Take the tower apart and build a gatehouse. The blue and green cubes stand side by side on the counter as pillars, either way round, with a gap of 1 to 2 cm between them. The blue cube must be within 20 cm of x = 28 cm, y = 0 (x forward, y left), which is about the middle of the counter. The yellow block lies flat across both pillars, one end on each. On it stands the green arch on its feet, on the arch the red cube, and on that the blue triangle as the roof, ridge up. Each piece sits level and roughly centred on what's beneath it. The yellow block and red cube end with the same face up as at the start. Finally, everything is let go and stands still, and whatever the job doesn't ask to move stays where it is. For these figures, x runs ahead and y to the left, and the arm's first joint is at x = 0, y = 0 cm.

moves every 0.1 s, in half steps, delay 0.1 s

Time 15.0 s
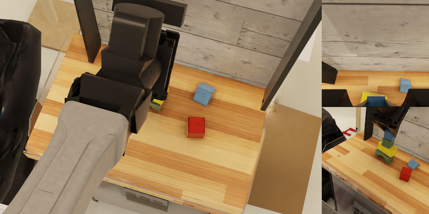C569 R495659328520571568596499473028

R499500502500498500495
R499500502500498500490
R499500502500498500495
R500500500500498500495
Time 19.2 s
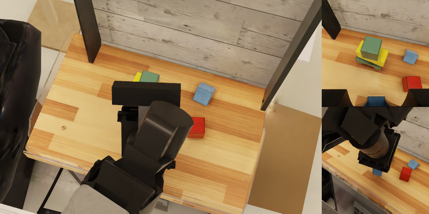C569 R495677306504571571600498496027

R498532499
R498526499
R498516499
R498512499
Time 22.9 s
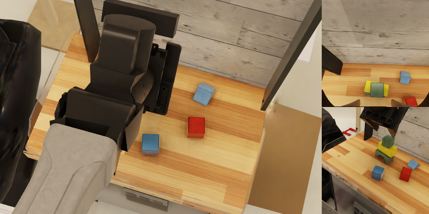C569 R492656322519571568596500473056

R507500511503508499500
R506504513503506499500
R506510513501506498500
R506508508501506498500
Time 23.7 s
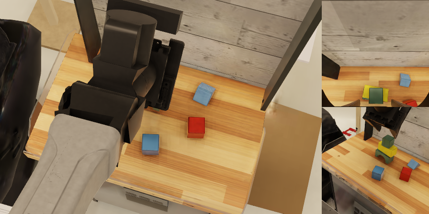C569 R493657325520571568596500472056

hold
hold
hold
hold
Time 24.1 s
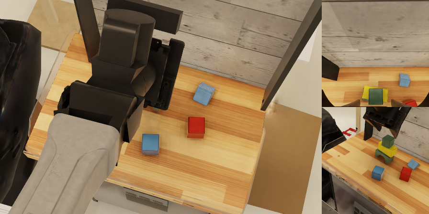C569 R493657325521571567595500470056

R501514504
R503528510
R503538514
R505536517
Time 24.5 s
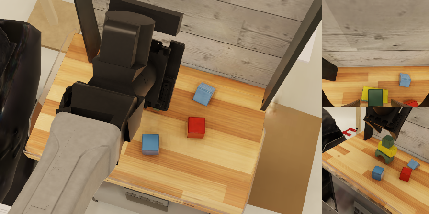C569 R493662325522572566595500469056

R506522519504500499495
R506512519507500498495
R506506519507500498490
R505504515507500498490
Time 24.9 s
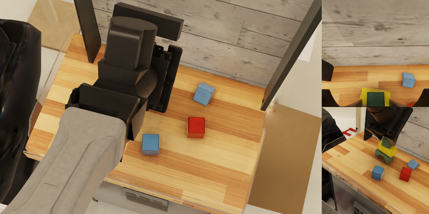C569 R494666327522572566595500469048

R503500510504500499495
R502498507504498499490
R502496505503498499490
R501496504502498501490
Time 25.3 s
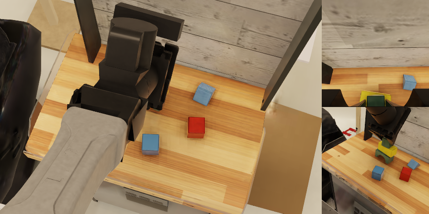C569 R494666328522570568595500469027

R500500500500498500490
R500500500500498500495
R500500500500498500490
R500500500500498500495
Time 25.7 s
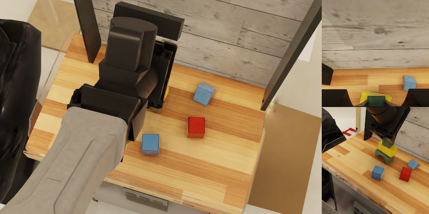C569 R494666328522570568595500469027

R498500499500498500495
R498488499500498500495
R500478500500500500505
R498458495
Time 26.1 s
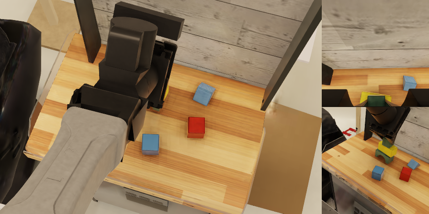C569 R494667328522571567595500469027

R496438492
R497440497
R501454498
R499478496
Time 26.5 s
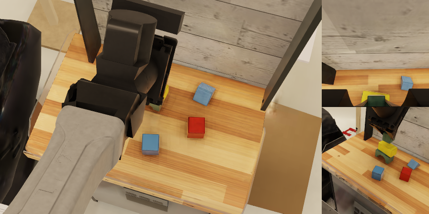C569 R494660328522569568595500469027

R498490493
R499488496
R501486498
R500484500
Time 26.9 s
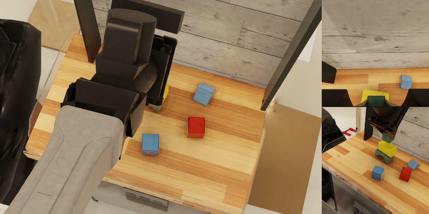C569 R494661326522571566595500469027

R501482504
R501486504
R501492503
hold
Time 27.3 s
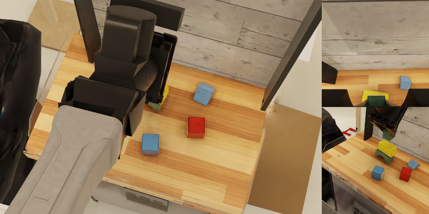C569 R494659327522570568595500469027

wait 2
R499500497500516500500
R498500493500532500500
R498496487500548500500
R501494479500556500500
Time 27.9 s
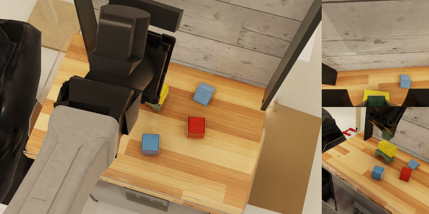C569 R492659327527571565592500462027

R506488470502564501500
R507486462502566501500
R505484455502568501500
R502484448500568500500
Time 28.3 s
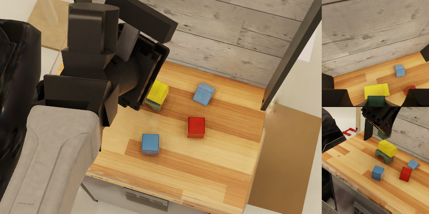C569 R490657323543571556579501439027

R499484438498568499500
R495484430498570499500
R490490420499570497500
R487496412499570497500
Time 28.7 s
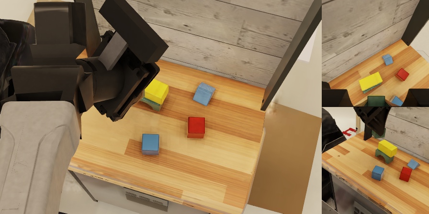C569 R487653316556571542558502419027

R488530421497570497500
R493560436495570496500
R500586458496568494500
R503594474500562494500
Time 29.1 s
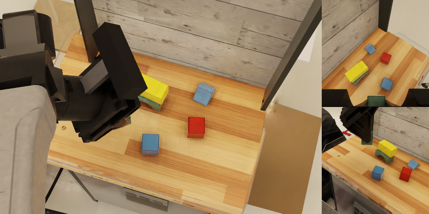C569 R483659307565573521532499405027

R508576484504550495500
R508568488504542495500
R508558494506534496500
R506558496504530495500
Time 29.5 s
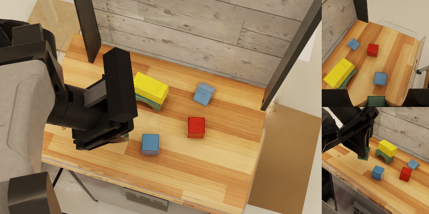C569 R483669306569572506510499401027

R506554496504524495500
R505546498503520497500
R505540498503518497500
R503534497503514499500
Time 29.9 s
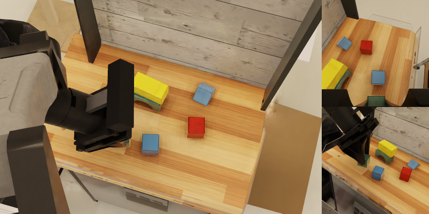C569 R483675306570571500500500400027

R501532496501508498500
R501532496
R502534494
R503536492
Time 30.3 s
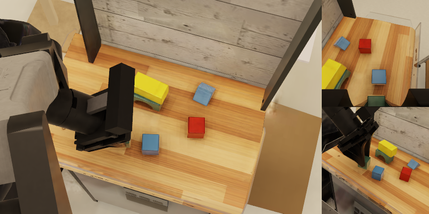C569 R483677306571571499498501400027

R503532492
R503526492
R502520494
R503518492
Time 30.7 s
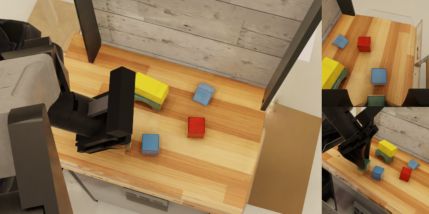C569 R483679306571571499497501400027

R503518492
R503514492
R501508496
hold
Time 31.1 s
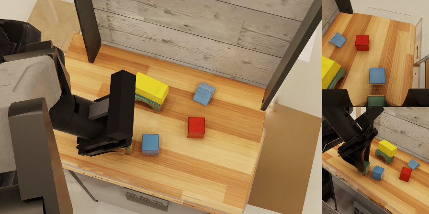C569 R483681305571571498497500400027

hold
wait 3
R504500495
R506498494
R506498494
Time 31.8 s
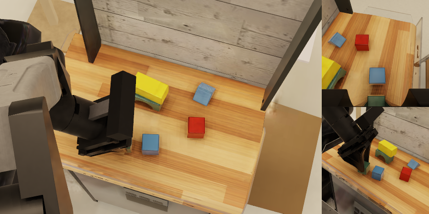C569 R483682305571570498497500400027

R505496498
R505496498
R505496498
R505496498
R505496498
R503496497
R503496499
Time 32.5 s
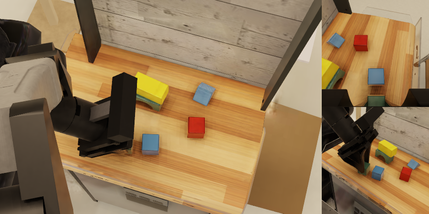C569 R484682305571570497496500400027

hold
hold
R499496502
R499496502
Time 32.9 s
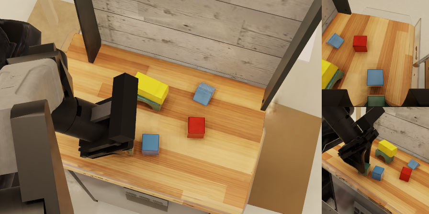C569 R484681304571571497497500400027

hold
hold
hold
hold
R499500502502502501528
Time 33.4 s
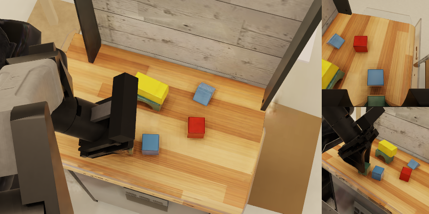C569 R484681305571571498497500400027

R499502502502502501528
R499500502502502501520
hold
R495492502
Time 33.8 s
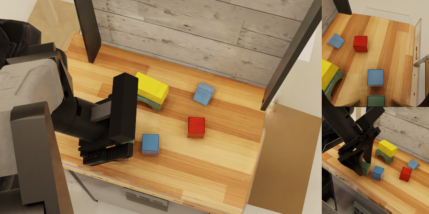C569 R484681305571571498497500400055

R493484502
R489472502
R483462505
R480456503
R478456501
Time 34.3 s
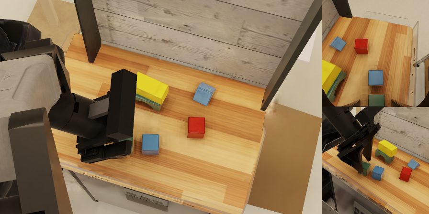C569 R483677305571570498496502400055

R484466498497484501506
R490474499497468501506
R495480502496454501512
R500484506494444498507
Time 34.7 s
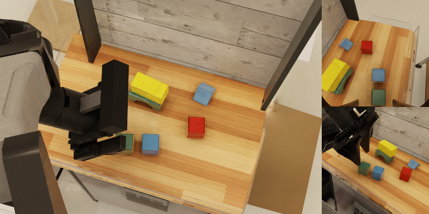C569 R481671305570571506505503400062

R502484518495440496511
R503482527498438495506
R507478532498436495505
R511476536498436495500
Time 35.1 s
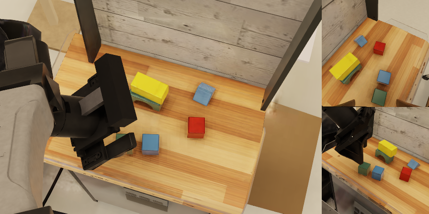C569 R482668307566571525533503406074

R514476539496436494500
R509478541495434496500
R510478544494432498500
R511478546494430498500
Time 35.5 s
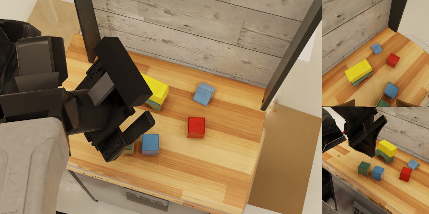C569 R486663311558570542556502417074

R515478554494430498500
R513482558496428499500
R502488547496442499500
R498496548500446500500
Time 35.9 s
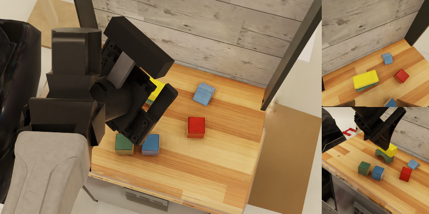C569 R491660316546571553575500434074

R495504549500450500500
R501508549502456501500
R504510542502462501500
R496510535503472499500
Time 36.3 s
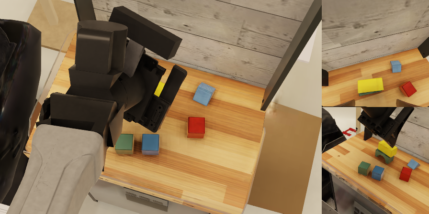C569 R493661321536571560586500449074

R494514530503480499500
R491520524502486501500
R493524519501490503500
R495528515499492502500
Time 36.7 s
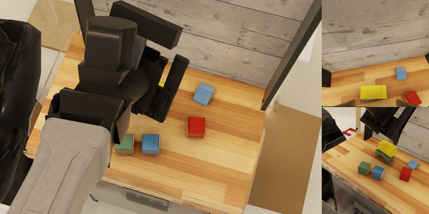C569 R493661324533570564589500454074

R497526509499494502500
R497522508
R496518505
R496514505
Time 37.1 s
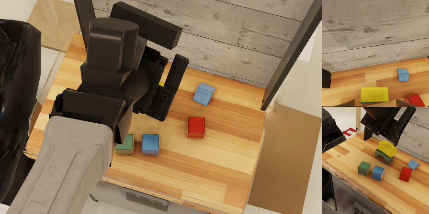C569 R493663325532569564589500455074

R495516502
R495516502497496503500
R496514501
R497508501
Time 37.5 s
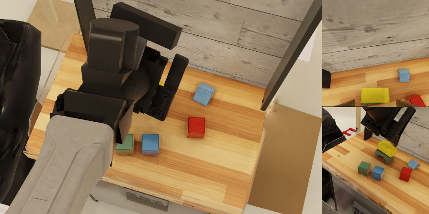C569 R493664325531570564590500456074

hold
hold
hold
hold
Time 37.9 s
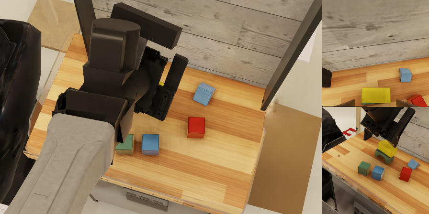C569 R493665325530570564590501456074

hold
R503516503
R506530508
R506538513
R507536515
R506522519
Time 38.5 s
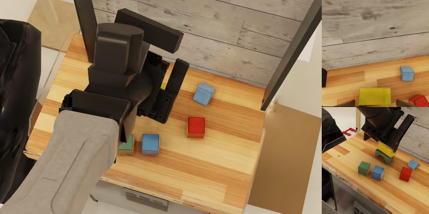C569 R493671325530573562590500456074

R507512522508500496500
R506506519506500496495
R505504515505500498495
R502500511504500499490
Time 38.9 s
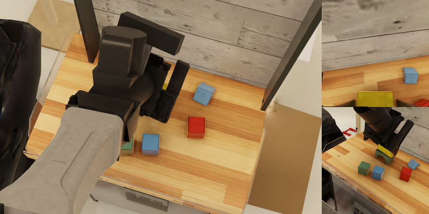C569 R494674327530572563590500456065

R502498507503500499490
R501498504503500499490
R501498503501500498490
R499498502500500500495
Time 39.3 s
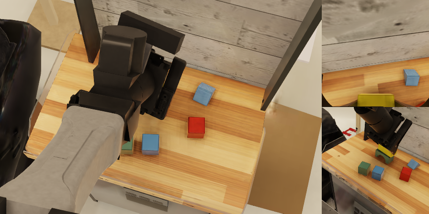C569 R494674328531571564590500456058

R499498502500500500495
R499486502500500500495
R499476502500500500505
R499458497
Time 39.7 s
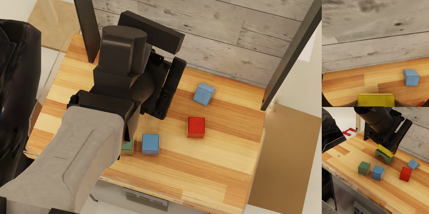C569 R494674328531571564590500456058

R496438494
R497442497
R497454501
R496478499
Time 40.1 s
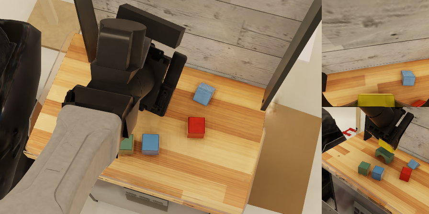C569 R494668328531570565590501456058

R496490494
R497486497
R499484502
R499484504
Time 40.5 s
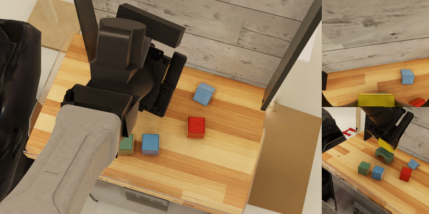C569 R494669327530572562590500456058

R500482506
R501488504
R502494501
hold
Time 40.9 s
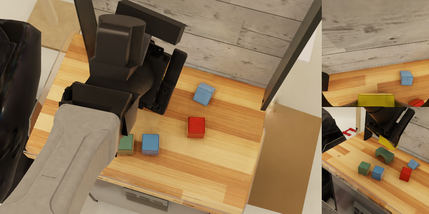C569 R494666327531571564590500456058

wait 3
R497500484501484498500
R493498468501466498500
R484500439501456498500
R477512415496450501500
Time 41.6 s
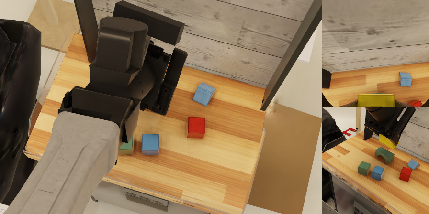C569 R495663325527568569593500464058

R467522414491452501500
R464538421489454502500
R465550432489458502500
R469556438488464504500
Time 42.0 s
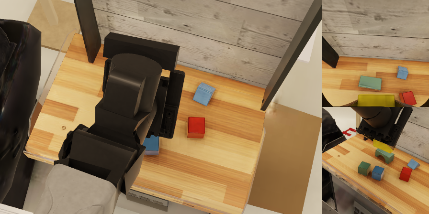C569 R493663314515567573598498481058

R471552445490468505500
R475542457492472504500
R476534466495476502500
R479532471497480503500
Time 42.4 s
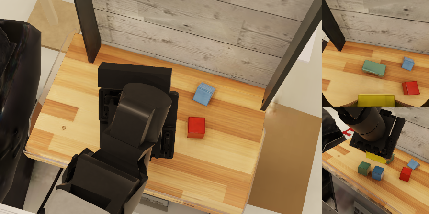C569 R491667307507569572600498492058

R482534479496486505500
R486538485496490505500
R487538489494492504500
R490538492496494505500
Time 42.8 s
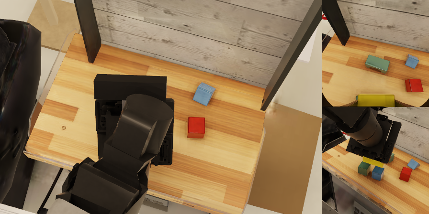C569 R490670305504570572600499496058

R492530497499496504500
R494522500
R496516501
R496516501
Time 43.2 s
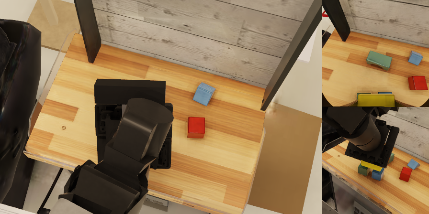C569 R489672305503570571600499496058

R494516500
R494516498
R494514498
R498508499
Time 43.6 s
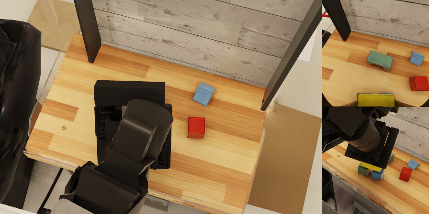C569 R489673304502570571600500497058

hold
hold
hold
hold
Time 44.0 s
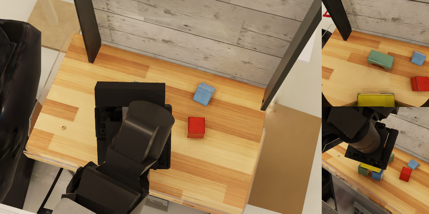C569 R489673305501570572600500498058

hold
hold
R499504497498500499516
R499506497498500499516
R499504497498500499513
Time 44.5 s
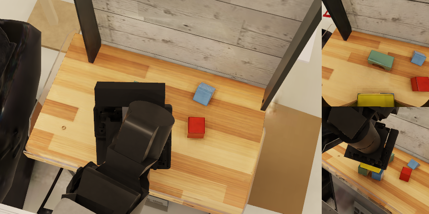C569 R489674305501570572600500498076

hold
R499492496
R500484494
R500472489
